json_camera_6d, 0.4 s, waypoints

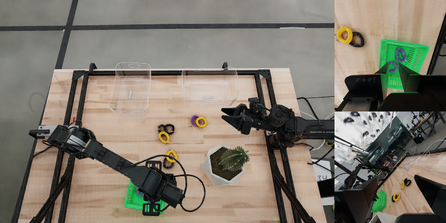R 217 9 888, -97 -22 12, 19 -32 93, 80. L -54 300 898, 0 41 91, -3 91 -41, 20. Camera 1024, -2 -41 -91
{"right": {"position": [0.217, 0.009, 0.888], "rotation": [0.169, -0.921, -0.350, 0.190, -0.318, 0.929], "gripper": 0.080}, "left": {"position": [-0.054, 0.300, 0.898], "rotation": [1.000, 0.025, -0.009, -0.027, 0.912, -0.410], "gripper": 0.020}}

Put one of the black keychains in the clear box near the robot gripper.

{"right": {"position": [0.217, 0.009, 0.888], "rotation": [0.169, -0.921, -0.350, 0.190, -0.318, 0.929], "gripper": 0.080}, "left": {"position": [-0.054, 0.290, 0.891], "rotation": [0.999, 0.032, -0.013, -0.035, 0.912, -0.408], "gripper": 0.021}}
